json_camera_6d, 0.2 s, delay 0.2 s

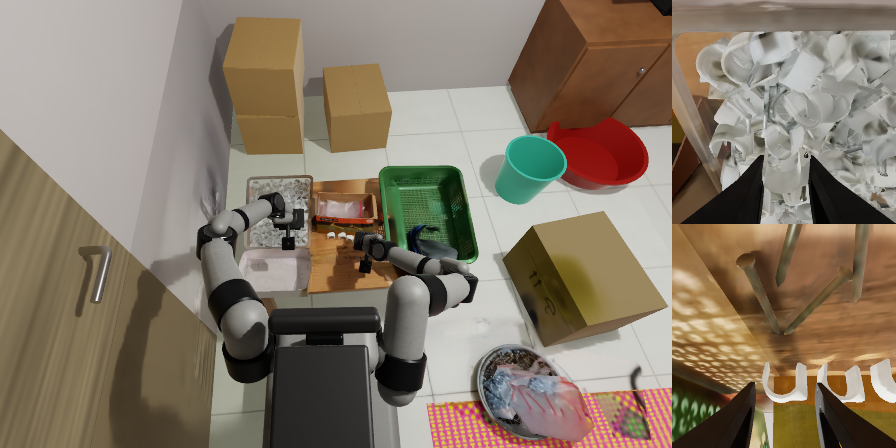R 123 58 1432, 9 -8 99, -99 -14 8, 38. L -159 3 1374, 0 25 97, -100 2 -1, 27. Camera 1292, 0 -50 -86
{"right": {"position": [0.123, 0.058, 1.432], "rotation": [-0.131, 0.988, 0.087, -0.987, -0.138, 0.080], "gripper": 0.038}, "left": {"position": [-0.159, 0.003, 1.374], "rotation": [0.019, 0.968, -0.252, -1.000, 0.018, -0.009], "gripper": 0.027}}

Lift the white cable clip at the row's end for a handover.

{"right": {"position": [0.123, 0.059, 1.432], "rotation": [-0.132, 0.987, 0.086, -0.987, -0.139, 0.080], "gripper": 0.038}, "left": {"position": [-0.166, 0.006, 1.390], "rotation": [0.011, 0.965, -0.262, -1.000, 0.011, -0.004], "gripper": 0.022}}
